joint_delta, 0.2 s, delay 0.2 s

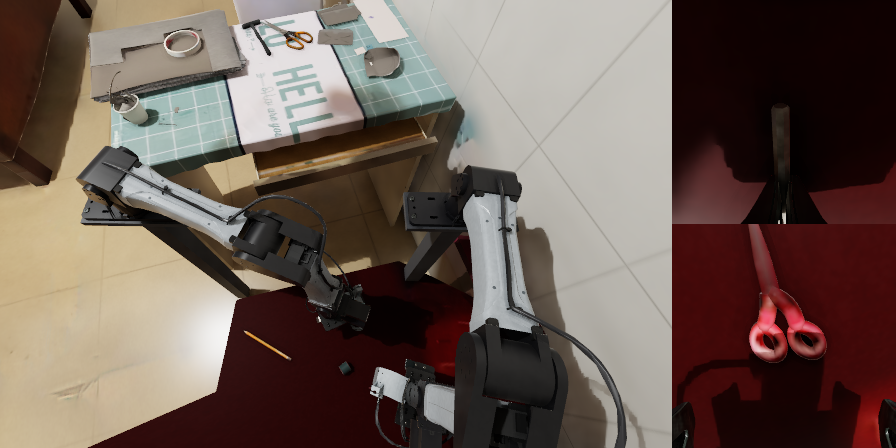R joints 171 172 80 2 0 96, -329 -259 92, 0 -1 -100, 96 -27 0, 90. L joints -110 194 118 -14 0 -43, -132 -56 13, -1 1 -100, -92 -40 0, 6. Camera -284 -77 957, 43 1 -90, 2 -100 0

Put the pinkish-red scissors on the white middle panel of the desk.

R499577571505500499499 L500500500500500500495
